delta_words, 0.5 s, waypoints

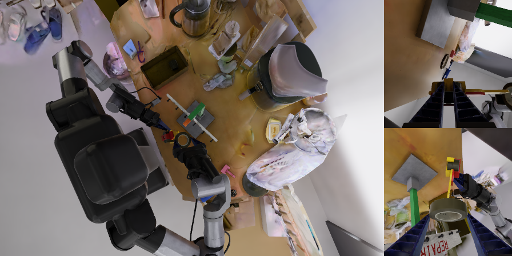R -29 1085 12, -34 80 49, -94 -29 -18, 70. L -109 1262 70, 83 32 -45, 42 -90 13, 18. Camera 1347, 1 100 6, 100 -1 0

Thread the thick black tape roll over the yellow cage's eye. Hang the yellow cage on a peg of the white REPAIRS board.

R left 10 down 11 away 13 tipnear 2 cw 2 tipleft 2 close 41 L right 10 up 4 near 5 tipaway 2 cw 4 tipright 4 close 18
